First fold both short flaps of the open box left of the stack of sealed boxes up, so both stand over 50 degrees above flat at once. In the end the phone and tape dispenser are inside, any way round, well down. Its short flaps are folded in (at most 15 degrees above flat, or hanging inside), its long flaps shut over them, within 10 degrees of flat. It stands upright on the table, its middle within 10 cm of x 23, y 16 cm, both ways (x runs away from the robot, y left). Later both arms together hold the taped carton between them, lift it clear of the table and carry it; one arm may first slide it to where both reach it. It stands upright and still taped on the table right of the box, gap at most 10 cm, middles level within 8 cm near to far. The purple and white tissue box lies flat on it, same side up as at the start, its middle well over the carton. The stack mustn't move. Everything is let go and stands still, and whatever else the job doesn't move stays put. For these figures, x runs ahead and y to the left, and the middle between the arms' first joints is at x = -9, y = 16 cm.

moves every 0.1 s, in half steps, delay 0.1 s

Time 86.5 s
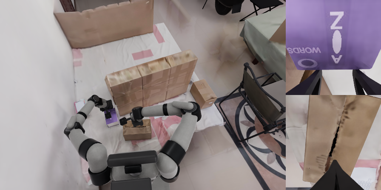C558 R483762356495600498473501596000e554670333 L423792401501598518404506472044e404701322

L494510429477498506500
L496512425476498504500
L495512419472498504500
L495512417472496504500
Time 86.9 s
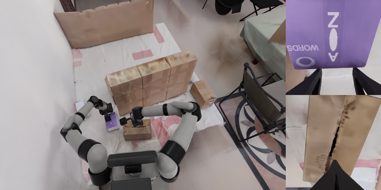C558 R483762356495600498473501596000e554670333 L423791390499600504405500468045e401698320

L497512415470492501500
L497510413468490501500
L499510416468490501500
L500500500500500500500
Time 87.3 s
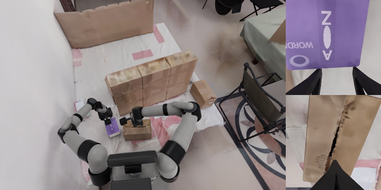C558 R483762356495600498473501596000e554670333 L423792378500599487408495460045e400696318

L500500500500500500500
L501496512
L500496504
L496498506
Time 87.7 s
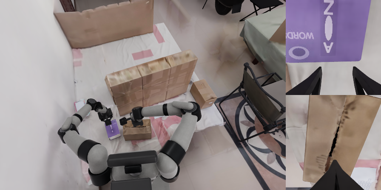C558 R483762356495600498473501596000e554670333 L423792378501599486409495459045e400696318

hold
hold
hold
hold
hold
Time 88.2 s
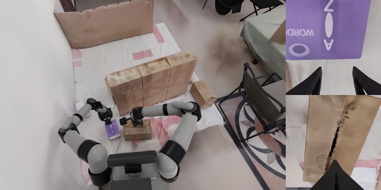C558 R483762356495600498473501596000e554670333 L423792378501599486409495460045e400696318

hold
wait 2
L506500501500504502500
L512500503500506502500
L518500504500508502500
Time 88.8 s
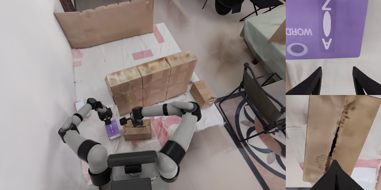C558 R483762356495600498473501596000e554670333 L423792378499599486408494462045e401696319

L516500503500510502500
L510502495500506502500
L507504489
L508506475494502499500
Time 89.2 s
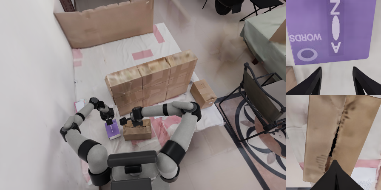C558 R483762356495600498473501596000e554670333 L427792378498599486406493467045e402697320

L503506466488502499500
L501504462484496499500
L502504454482494498500
L498506448480490500500
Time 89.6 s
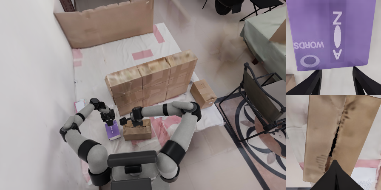C558 R483762356495600498473501596000e554670333 L428792374499598479407491465045e401696319

L493508443480484500500
L493510437480476498500
L494510431480470496500
L496508453488482499500
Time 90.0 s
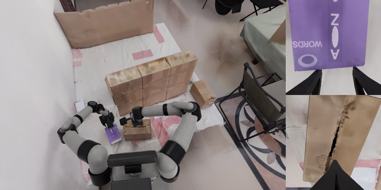C558 R483762356495600498473501596000e554670333 L427792363505594466413487452045e399695317

L498504478496494500500
L496498498
L493492507
L494470505
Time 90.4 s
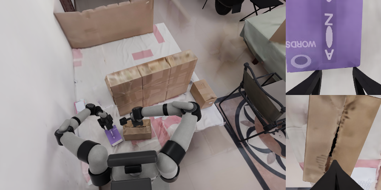C558 R483762356495600498473501596000e554670333 L424792361505593464415486450045e397693314

L502450504
L506440503
L496446500
L497470494
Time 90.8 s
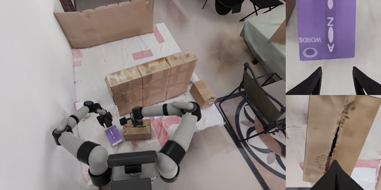C558 R483762356495600498473501596000e554670333 L426782362506593465414487450045e397689313

L499492494
L501502492
L501502492
L501502494
L501502494
L500500496
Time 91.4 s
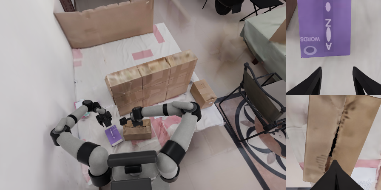C558 R483762356495600498473501596000e554670333 L425781362506593465414487450045e396687313

hold
hold
hold
R549500516504510498514
R598500530506522499509
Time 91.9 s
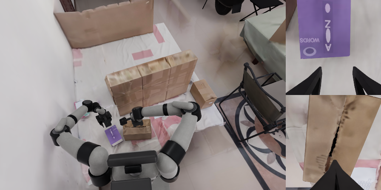C558 R485761356495600498474501597002e557669331 L425781361506593464414487450045e396687312

R629500543508530497513
R626496547510530497506
R621494542510528497512
R623496543510530497509
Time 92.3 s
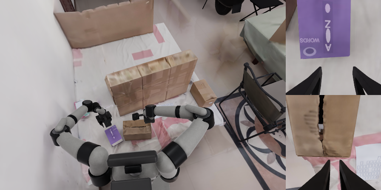C558 R510762363497600503494497600017e568666321 L425781361506593464414487450045e396687312

R625496543510530497513
R629496545512530497509
R627496543510528497513e538500449
R627496541510528497509e534504455
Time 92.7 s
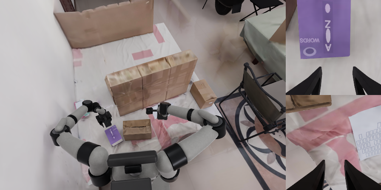C558 R534761372500599511513489599032e576664311 L425781361506593464414487450045e396687312

R625502535506530499512
R626504531504530498509
R624502533506530499513
R622500532506528499509
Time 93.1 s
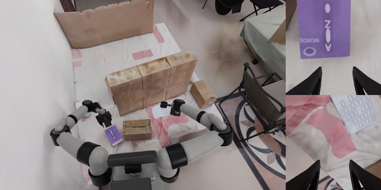C558 R559761380504599516533484593047e580665305 L425781361506593464414487450045e396687312

R622502532506528499512
R622502530506528499509
R620504528504530498513
R620506528504530498509
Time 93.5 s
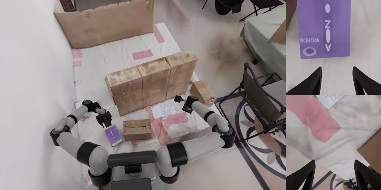C558 R581760387509598520548478585060e582667304 L425781361506593464414487450045e396687312

R616506530504528500512
R612508530504526500509
R608508531504526500513e506538529
R608510531504526500509e503544534
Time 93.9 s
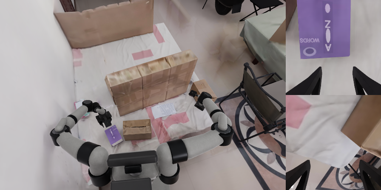C558 R606759394515596522564473572075e582671307 L425781361506593464414487450045e396687312

R589516518502520500509
R566520506498516500505
R547512514500512502507
R542506526504510502505
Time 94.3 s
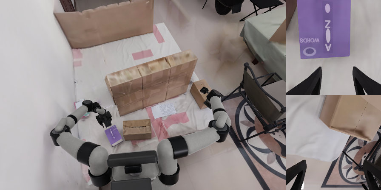C558 R626760399519596523575471560087e582678314 L425781361506593464414487450045e396687312

R529506511502506500500
R506512499
R492508499
R492504501
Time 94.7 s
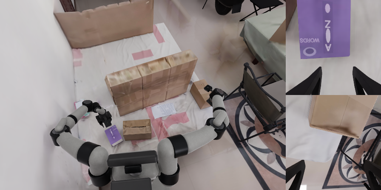C558 R630760401521595523577469556089e581680317 L425781361506593464414487450045e396687312

R494504499
R496504500
R496502500
hold
hold
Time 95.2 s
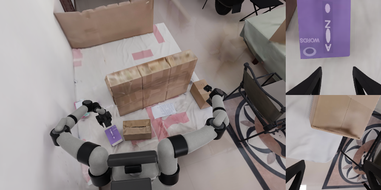C558 R630760401520595523577470557089e581681317 L425781361506593464414487450045e396687312

hold
hold
Re519518488
Re536538473
R507506491e539552467
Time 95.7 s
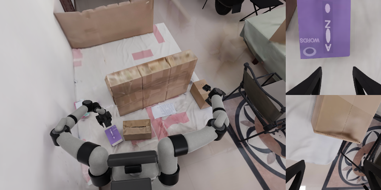C558 R626759404517595526576470558089e583684315 L425781361506593464414487450045e396687312

R522516474494506497500e537562467
R525518470493504493500e531570467
R522512472491502491500e525576468
R516508473491502491500e518572471
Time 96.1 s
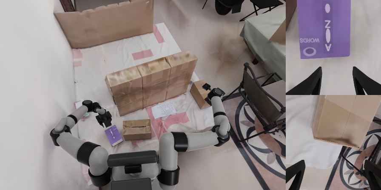C558 R628761403517595525577472557089e588693311 L425781361506593464414487450045e396687312

R508502483495500494500
R507494491
R510490495e510546483
R506490499e507544487
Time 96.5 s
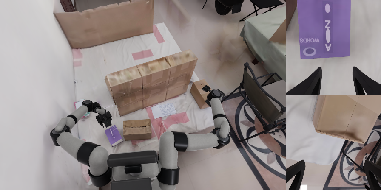C558 R629760401519595523576471558089e589696309 L425781361506593464414487450045e396687312

R503504494
R499508494
R504488504
R503482508
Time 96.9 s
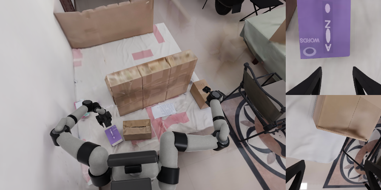C558 R629762400519596522577472558089e590700308 L425781361506593464414487450045e396687312

R502490504
hold
hold
hold
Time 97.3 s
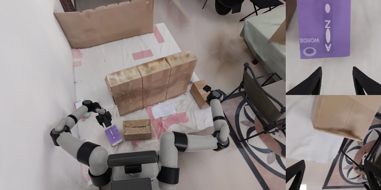C558 R629761401520595522576471557089e590700308 L425781361506593464414487450045e396687312

R500496502
hold
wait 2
R516520519
R531542537502500498500
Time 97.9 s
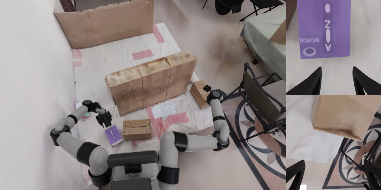C558 R631762402521595523576470557089e589702310 L425781361506593464414487450045e396687312

R523544538
R503532536
R507516535
R513512533504498500500
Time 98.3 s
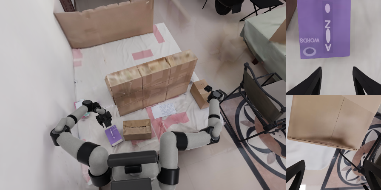C558 R636770407521595523576469557089e582708319 L425781361506593464414487450045e396687312

R504522522
R492528517
R493532511
R499530506
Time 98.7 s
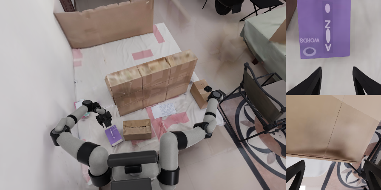C558 R636777409519595523576471557089e577709325 L425781361506593464414487450045e396687312

R494516503
R480504502502500502500
R478498496
R483502485
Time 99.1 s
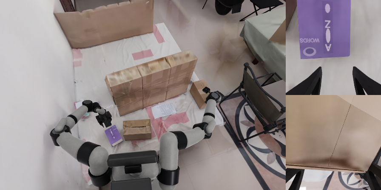C558 R634778409519595524577470557089e577710324 L425781361506593464414487450045e396687312

R484508479
R486510477496498498500
R476512470
R465512467496498502500
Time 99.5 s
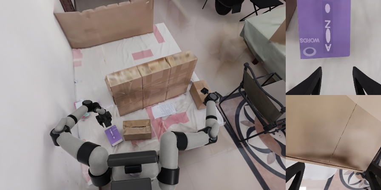C558 R629778406519595523577471557090e584710316 L425781361506593464414487450045e396687312

R459516464
R459516464
R455514468496498502500
R452514472496496504500
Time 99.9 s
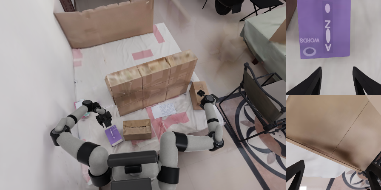C558 R622778401519596523576471558090e588709309 L425781361506593464414487450045e396687312

R448512475496494504500
R446514477496494504500
R445512481496494504500
R445512483498494502500
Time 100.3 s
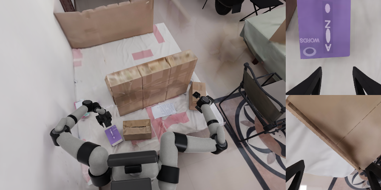C558 R611778397517596522575473561091e590707305 L425781361506593464414487450045e396687312

R443512487498492502500
R443512487498490502500
R463512491498494504500
R483514492
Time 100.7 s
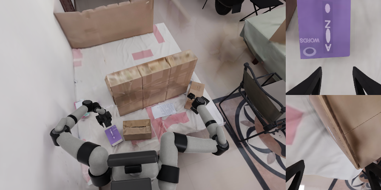C558 R603778396516596522572473564091e591706304 L425781361506593464414487450045e396687312

R503508492
R511502491498500500500
R511480491
R508456495
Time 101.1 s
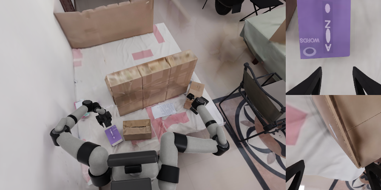C558 R603778394515597521572475564090e592704304 L425781361506593464414487450045e396687312

R508438501
R510434503
R492438527501484494482
R471442554501468490482
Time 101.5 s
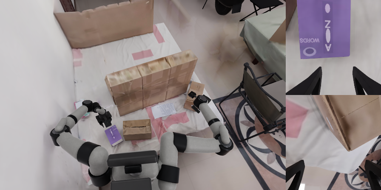C558 R604767395516597520569475567081e592699304 L425781361506593464414487450045e396687312

R444462588503452488462
R435484603501442486471
R427496606499438486460
R425494606501438486472
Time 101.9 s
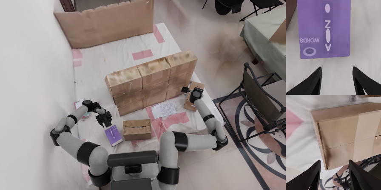C558 R592764413517595526534470589029e587703312 L425781361506593464414487450045e396687312

R443508585503454490471
R457530563503468494486
R477528530500484498500
R487512511
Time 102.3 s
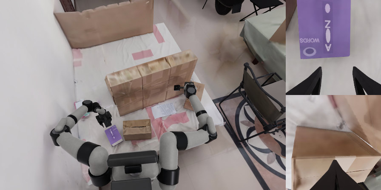C558 R583769425515595529510470595000e581708320 L425781361506593464414487450045e396687312

R497494508
R503490508
R503490506
R503490506
